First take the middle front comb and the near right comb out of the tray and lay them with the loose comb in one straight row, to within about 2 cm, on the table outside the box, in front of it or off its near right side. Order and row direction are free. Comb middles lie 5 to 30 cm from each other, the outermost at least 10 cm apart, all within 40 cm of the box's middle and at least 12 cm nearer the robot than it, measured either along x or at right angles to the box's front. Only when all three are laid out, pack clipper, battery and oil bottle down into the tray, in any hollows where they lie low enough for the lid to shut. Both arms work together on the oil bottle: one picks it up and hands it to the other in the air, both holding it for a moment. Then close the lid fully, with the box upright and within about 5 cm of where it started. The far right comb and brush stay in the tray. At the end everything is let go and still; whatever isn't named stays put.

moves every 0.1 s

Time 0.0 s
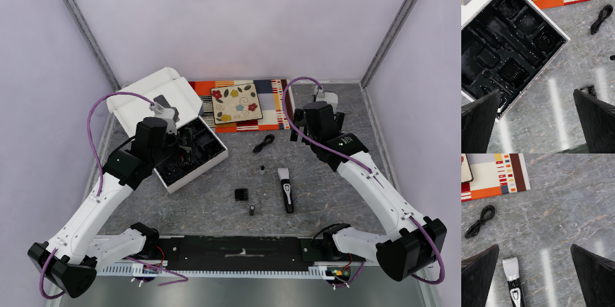C560 R559679377516555582599496483087 L457681365527561575596485477086

L499504501498498500460
L498508501495495499460
L496517502490490499467
L495525503485486498492
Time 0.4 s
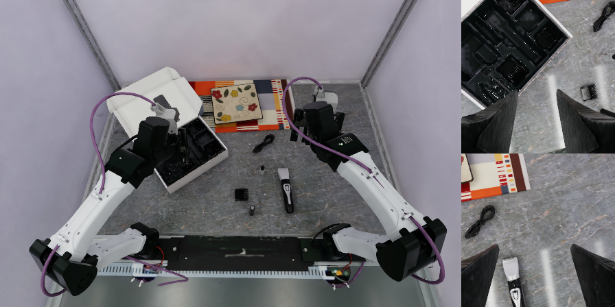C560 R559679377516555582599496483087 L457684365524565572597484481043

L493528504482482497500
L491527505482479496500
L491524505482478496500
L492520506483478496500
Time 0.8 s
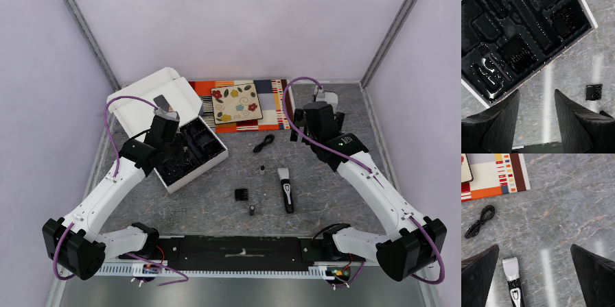C560 R559679377516555582599496483087 L455696365515578561598483499041

L493518507484478495500
L492519506484477496500
L493520505483477496500
L494521505483478496500
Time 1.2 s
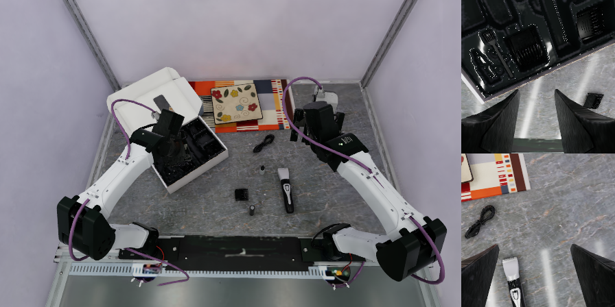C560 R559679377516555582599496483087 L452705366505588548596483522041

L495521505483478495500
L495521504483479495500
L498511502488484495500
L499509502489486496500
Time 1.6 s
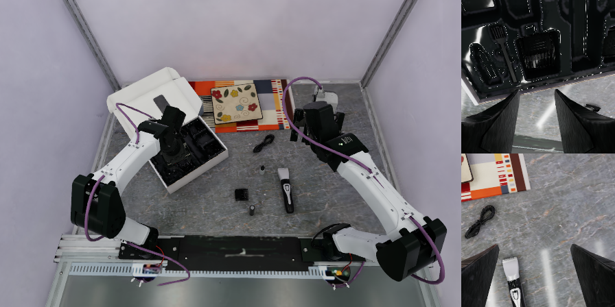C560 R559679377516555582599496483087 L449715367498595530589488544041

L500507502490487496500
L500506503491488497500
L500507504492491498500
L502504504494494499500
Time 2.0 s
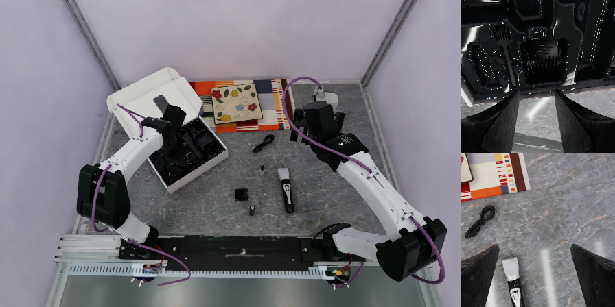C560 R559679377516555582599496483087 L449718367497597523585491552041

L502501506496496499500
L502501507496497499500
L501500505497497499500
L501501505497498499500
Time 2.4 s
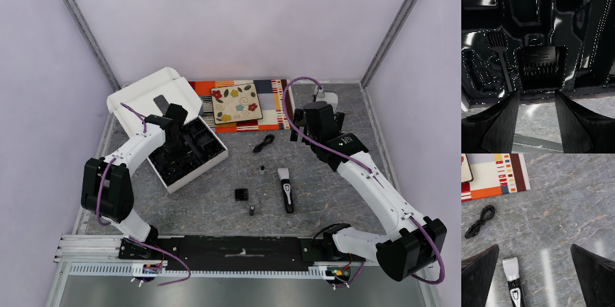C560 R559679377516555582599496483087 L449721369496598519584493554041

L501501505497498500500
L501499505498498500500
L501498505
L500496503
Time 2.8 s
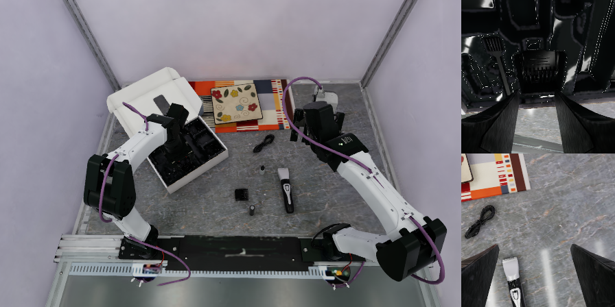C560 R559679377516555582599496483087 L449722369496598517584494554041

L500495503
L500495503
L500495503
L500495503
L500496502
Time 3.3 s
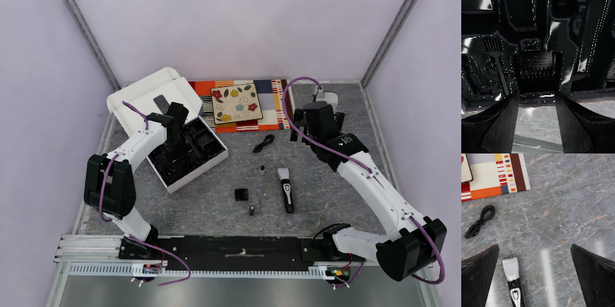C560 R559679377516555582599496483087 L450721370496598518584494554041

L500498500
L500500498
hold
hold
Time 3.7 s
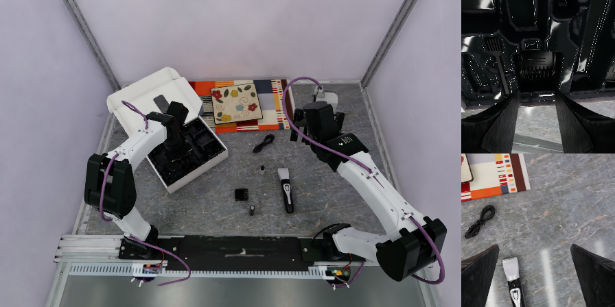C560 R559679377516555582599496483087 L449721370496598517583494556041

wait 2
L500502501
L500504504499500500500
L500505504
L500506504498500501500
L500507503
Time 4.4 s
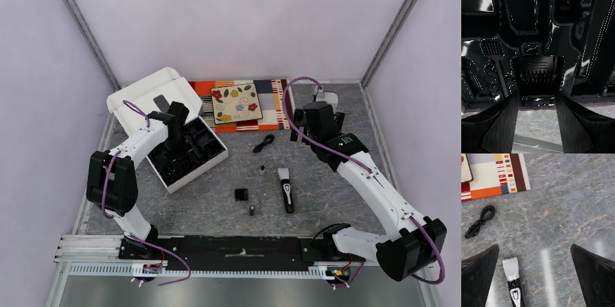C560 R559679377516555582599496483087 L449723371495599515583496556041

L501506503498500501500
L500508502
L500508502498500501500
L500508501
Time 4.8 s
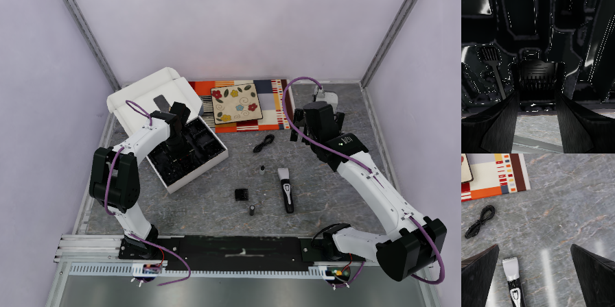C560 R559679377516555582599496483087 L449725371494599512583498556041

L500508502498500501500
L500509502498500501500
L500509502498500501500
L500508502498500501500
